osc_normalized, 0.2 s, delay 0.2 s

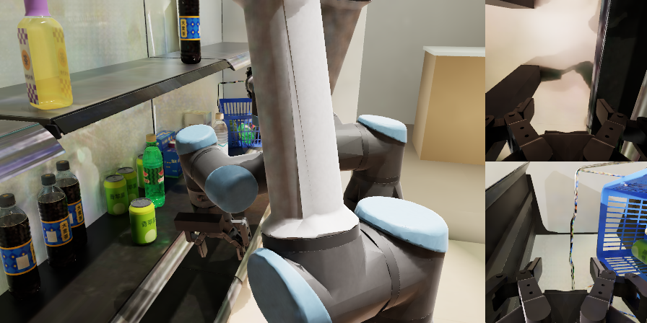R 536 -1031 298, 44 -90 -6, -3 6 -100, 60. L 322 33 90, -9 -23 -97, 100 0 -9, 76. Camera 77 765 584, 25 -91 -34, -97 -26 0

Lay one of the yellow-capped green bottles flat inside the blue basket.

done
